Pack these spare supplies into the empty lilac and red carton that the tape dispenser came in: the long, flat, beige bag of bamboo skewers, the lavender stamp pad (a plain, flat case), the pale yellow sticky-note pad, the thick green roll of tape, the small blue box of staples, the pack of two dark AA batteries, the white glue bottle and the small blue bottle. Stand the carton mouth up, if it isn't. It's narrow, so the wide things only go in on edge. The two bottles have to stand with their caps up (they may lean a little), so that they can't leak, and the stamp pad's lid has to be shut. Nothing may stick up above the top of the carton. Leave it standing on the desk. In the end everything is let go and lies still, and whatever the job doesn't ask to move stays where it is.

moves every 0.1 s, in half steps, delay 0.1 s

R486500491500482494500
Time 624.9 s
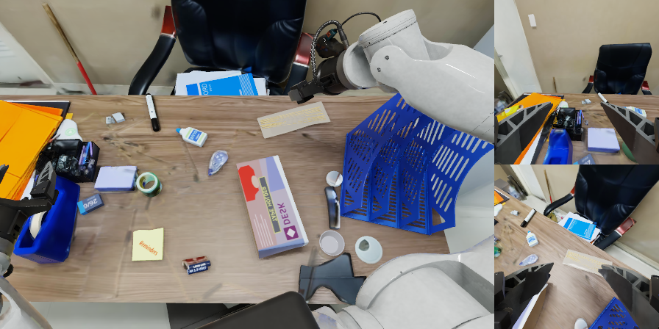C565 R534634364467583546583502556079e610578279 L388631314491526596600505508079e436658201

R475500483503466488500
R465502476503452484500
R458502470503444482500
R460502470505442480500
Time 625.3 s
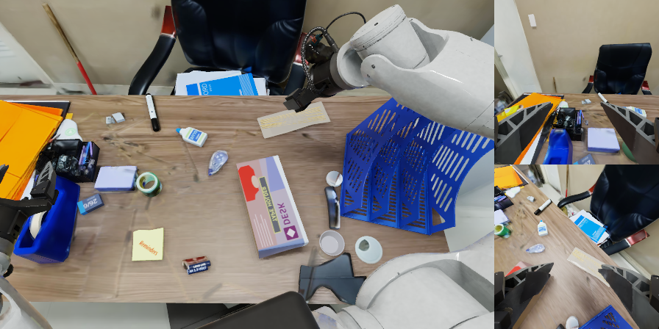C565 R528634359462585537564495577079e608575281 L388631314491526596600505508079e436658201

R460504470507442482500e469438516
R464506468509442482500e469436512
R472502468513442481500
R472506466515440485495
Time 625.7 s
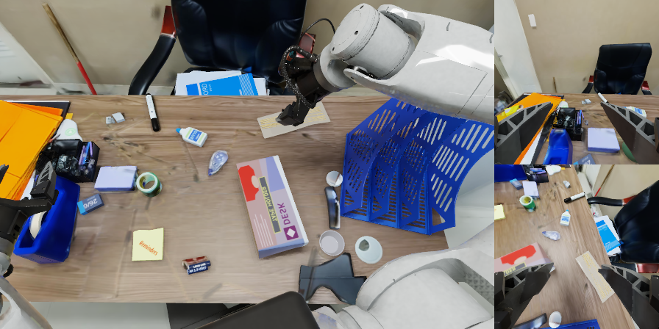C565 R520635353460588525524484596079e603565285 L388631314491526596600505508079e436658201

R474508464515440485495
R480512461515442487495
R480512461517440489500
R486516459516440493500
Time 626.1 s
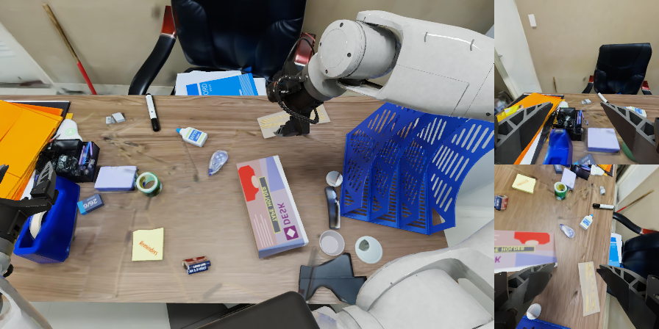C565 R514637345459589518479472594074e600561285 L388631314491526596600505508079e436658201

R492516457518440493500
R499520456518442497500
R499520454518442499500
R505522452518442501500
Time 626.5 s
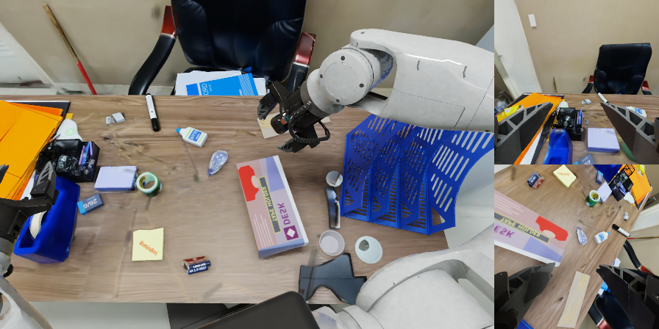C565 R513641337456589512440461570073e602563283 L388631314491526596600505508079e436658201

R509522452518442503500
R513526451516442507500
R513526451516442509500
R515526451515442511500
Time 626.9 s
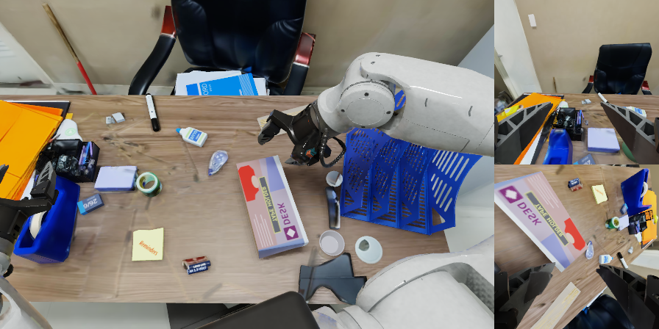C565 R515646327451587503418453532073e608573279 L388631314491526596600505508079e436658201

R517526451515442513500
R514524457511450513500
R510518463509458513500
R509514475507470510500e502586472
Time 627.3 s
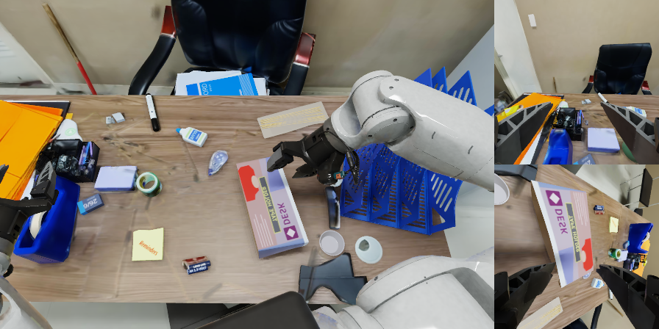C565 R519652317447584490416446492073e614592272 L388631314491526596600505508079e436658201

R505510484506480508500e499558480
R502502494504490504500
hold
hold
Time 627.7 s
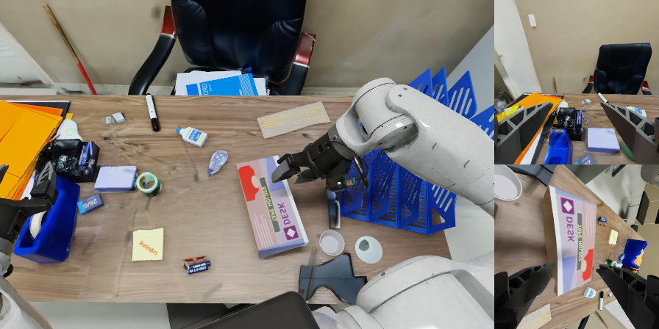C565 R521654314445582486421443479073e614602269 L388631314491526596600505508079e436658201

hold
hold
R496524502503502488500
R490548503505502476500
R482556495505498480500
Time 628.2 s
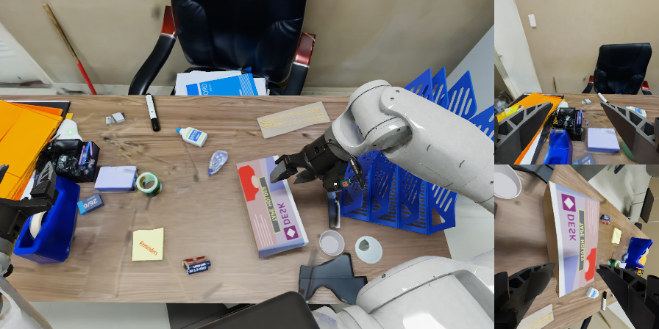C565 R520657314449585487417447480073e613602270 L388631314491526596600505508079e436658201

R466552496504498492500
R452534491500498502492
R455518489500500504492
R458490494502500502478e483520519
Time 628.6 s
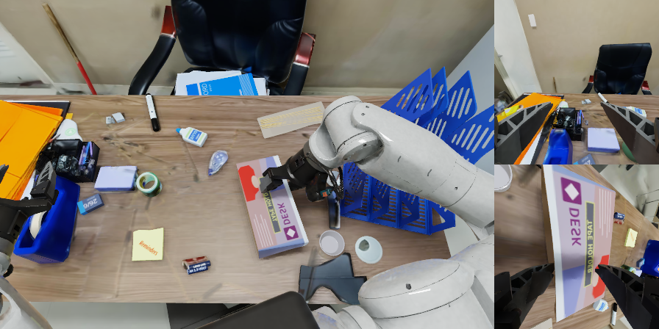C565 R515667313455588488414453479068e609612275 L388631314491526596600505508079e436658201

R463472490500500502482e487502525
R458464494502500502478
R454468491502498502486
R447472489502498504483
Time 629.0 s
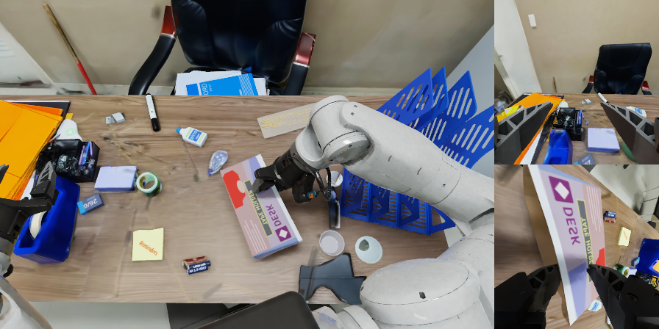C565 R507663311454588488414453480039e605615279 L388631314491526596600505508079e436658201

R445476489500500504489e470510534
R443484485500498504487e470504538
R445488489502498502491
R443496487502498502487
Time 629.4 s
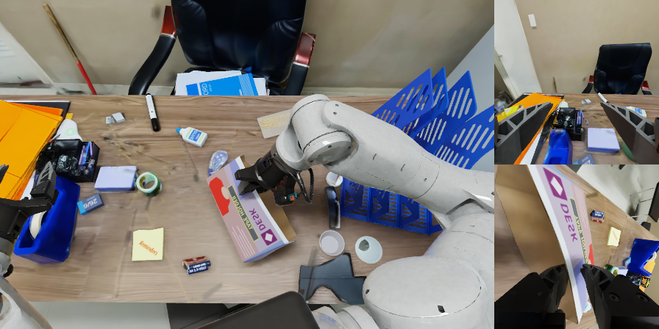C565 R497660309453587488415451480020e598619285 L388631314491526596600505508079e436658201

R443500487500498502491
R447506485502500492487e447504547
R447508487505502482491e432494560
R454506491510502469500
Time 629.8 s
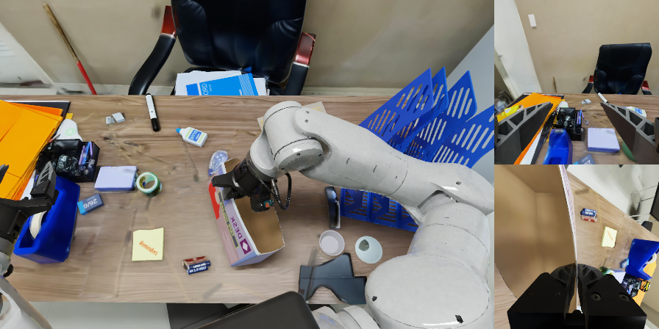C565 R487660306454588488414453480003e590623291 L388631314491526596600505508079e436658201

R458506494510504463500
R462512494510506461500e405406589
R476520507512508459499e401384580
R483520513512508463499
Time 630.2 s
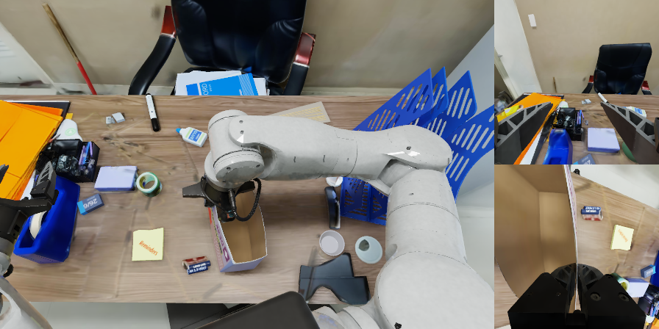C565 R479664303481598494403481484002e569614307 L388631314491526596600505508079e436658201

R487520513510508469499
R492518508505504482499
R498514508504500492499e477458511
R500508504502500498522e492466508
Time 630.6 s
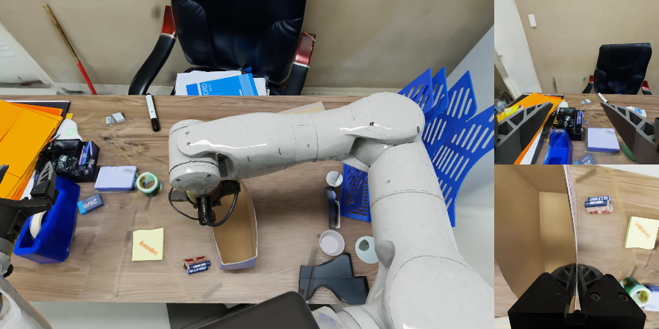C565 R477669304499600499401499487002e555603314 L388631314491526596600505508079e436658201

R502502506502500498522
R502500504500502500516
hold
hold
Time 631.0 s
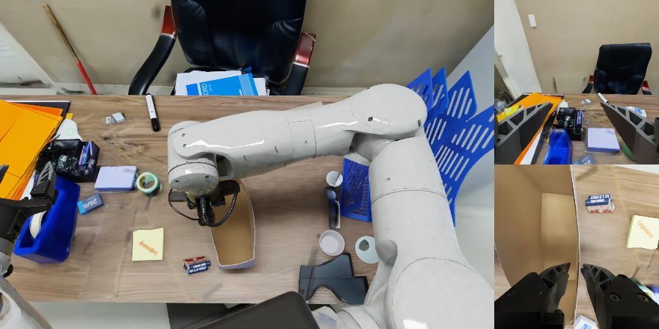C565 R477669305500600499401500487024e554599315 L388631314491526596600505508079e436658201

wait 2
R500462502
R500424500
R510400527504512500506e514420503
R525396548504524500506e530400498
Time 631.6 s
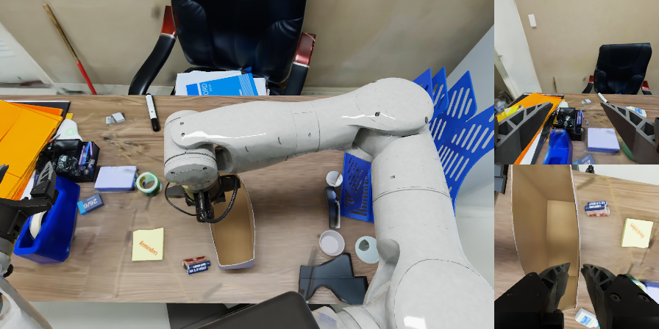C565 R478660304500600498401500489025e556594315 L388631314491526596600505508079e436658201

R549424591506544500517
R566458614504558500514
R577486617500564500521
R577492617502566500514e553474481
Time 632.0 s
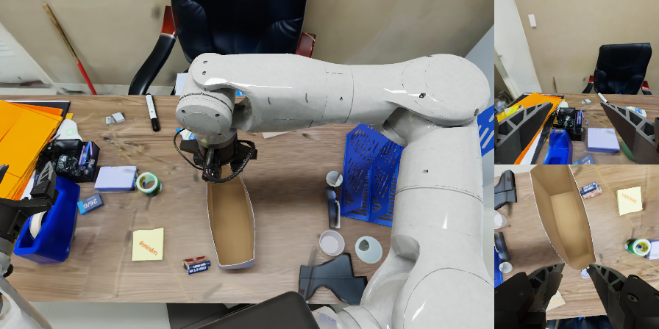C565 R488648322500600499402500521046e565583313 L388631314491526596600505508079e436658201

R578508615500566498520e541476484
R579516619502564498514
R578532613500562500515
R576546607500562500508
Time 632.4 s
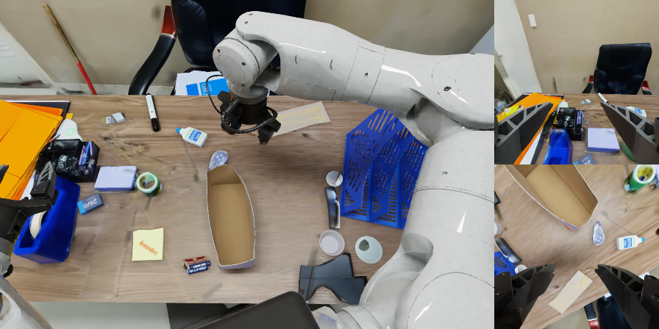C565 R503649345499600500422500563070e572580311 L388631314491526596600505508079e436658201

R574560600498560498506e494508504
R570568598498558498500e482510507
R565562590500550496500
R554560575500544498500
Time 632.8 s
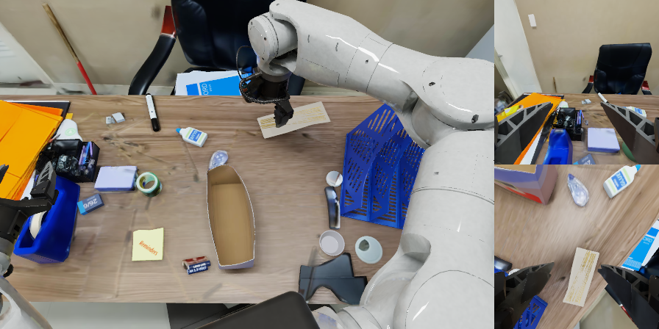C565 R515659364499600500451500587078e572582311 L388631314491526596600505508079e436658201

R539548552498532498500
R528538538498524500500
R513520519500512500500
R504508504
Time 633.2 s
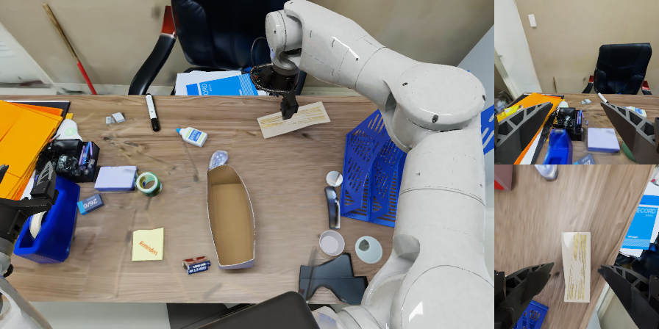C565 R524669376500600500475500597078e567588313 L388631314491526596600505508079e436658201

hold
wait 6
R500524498 L516488499501514512500
R502548498 L530478498505528524500
R504568494 L540472496504540534491
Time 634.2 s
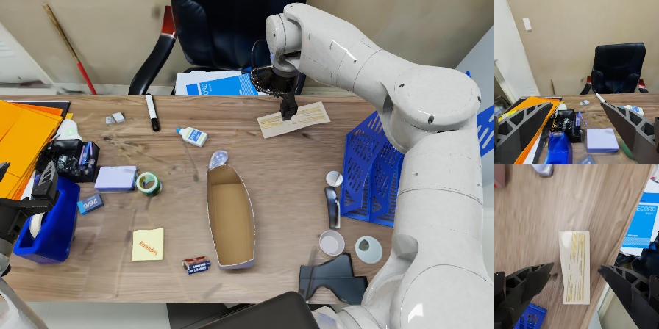C565 R524672377500600501476499597078e567589313 L391628314497524597599511501079e433657199

R502576496 L546470495504546538491
R502568496 L548468495504548542489
R502558496 L548470495504546542493
R502542498 L550470497503544544490
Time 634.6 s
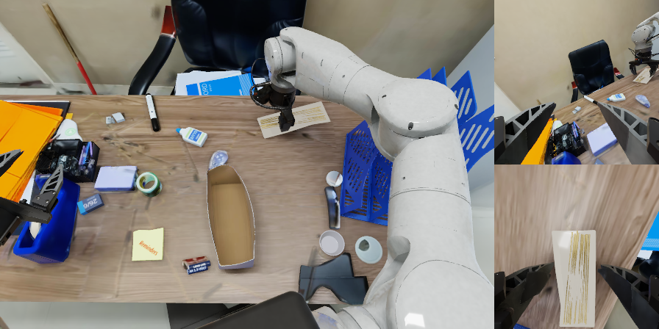C565 R524685377500600501476499597078e564596314 L402622313523523595587539470067e420651195

R502532498 L552474497503544546493
R500516498498498500460 L554478497503546546491
R500506498498498500460 L554482497501546546493
R500502500500500500460 L554488497499546546490
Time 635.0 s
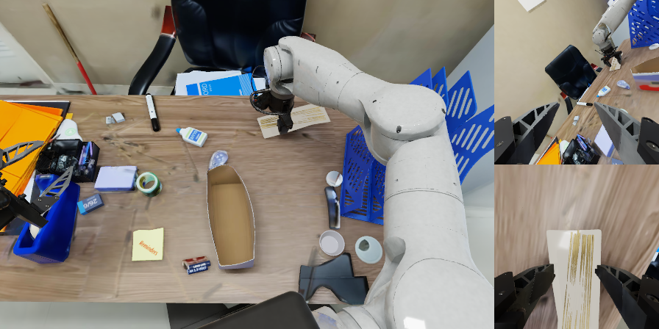C565 R524690376500600500475500597060e563598314 L413617312544532584555564447055e407641197

R502502498500500500460 L556492497499546546493e423416516
R502502498500500500460 L558498497497548544492e423402518
R502502498500500500460 L558508495493550544495
R502468498 L560514495492552540495
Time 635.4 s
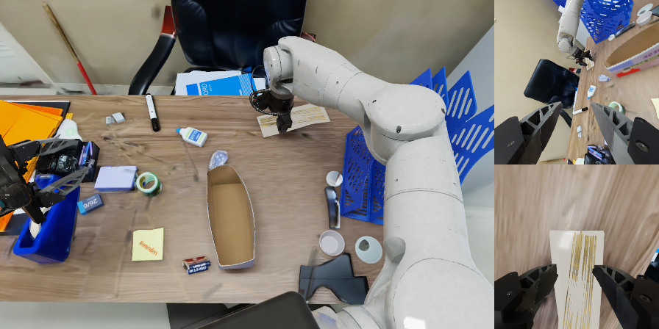C565 R524690376500600500475500597056e563598314 L425616311557550565510575434045e393626202

R502432498 L560516497492554536500e468438574
R490394491506490504490 L560518497492556530500e481456587
R477380479510480509490 L556524495490556527500
R457390453515466515490 L556520499491552520500
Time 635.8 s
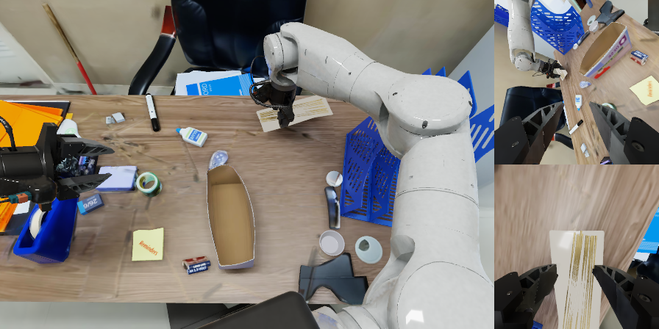C565 R523677374499600501470499596056e569592312 L438620309563568537465568435041e387615217

R442402437521454519490 L548520501491548516500e487420559
R434414420519448523490 L530520500493534514500e490428541
R433418418519448525490 L518516499493522512500
R433424418516448527490 L510506499496512506500
